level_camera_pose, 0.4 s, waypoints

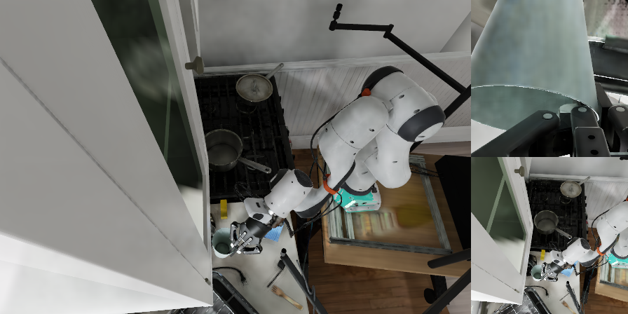R -9 917 186, -60 65 -46, 72 18 -67, 7. Camera 1129, 0 86 51, 100 0 0
R498729297440565454572518433007

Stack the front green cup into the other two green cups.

R495711295435551444570511429000
